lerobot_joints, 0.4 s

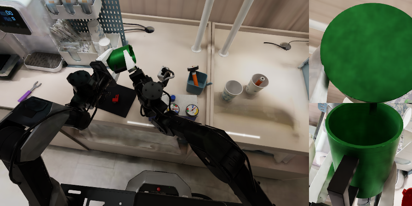R joints 52 146 -105 -46 -26 67, 481 149 257, 89 46 5, 18 -25 -95, 95. L joints -12 113 -42 -70 -3 -111, 489 215 248, 96 -29 -6, 16 33 93, 70. Camera 69 30 762, 45 4 -89, 10 -100 0
{"right_j1.pos": 51.5, "right_j2.pos": 146.4, "right_j3.pos": -105.5, "right_j4.pos": -45.7, "right_j5.pos": -25.9, "right_j6.pos": 66.8, "right_grip.pos": 97, "left_j1.pos": -11.9, "left_j2.pos": 113.3, "left_j3.pos": -42.4, "left_j4.pos": -69.8, "left_j5.pos": -2.6, "left_j6.pos": -111.0, "left_grip.pos": 71}

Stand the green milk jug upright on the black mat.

{"right_j1.pos": 51.3, "right_j2.pos": 150.8, "right_j3.pos": -116.4, "right_j4.pos": -39.8, "right_j5.pos": -25.3, "right_j6.pos": 66.8, "right_grip.pos": 97, "left_j1.pos": -11.9, "left_j2.pos": 113.3, "left_j3.pos": -42.4, "left_j4.pos": -69.8, "left_j5.pos": -2.6, "left_j6.pos": -111.0, "left_grip.pos": 30}
